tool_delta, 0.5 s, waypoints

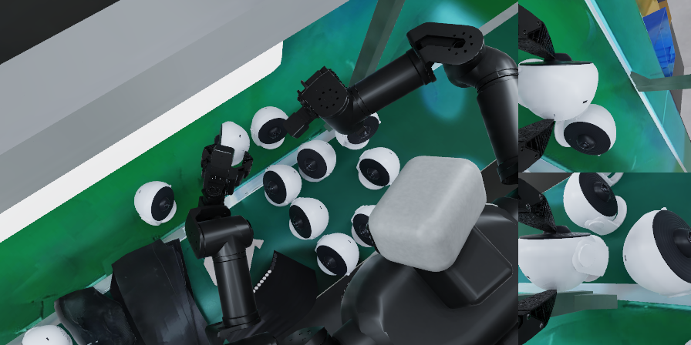R 256 1099 572, 47 87 14, -51 14 85, 75. L -77 1133 499, 14 53 83, 97 9 -23, 76. Camera 1256, 0 94 35, 100 0 0

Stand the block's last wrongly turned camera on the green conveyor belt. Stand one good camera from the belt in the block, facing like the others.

R512561393479494463459 L482507473534498478459
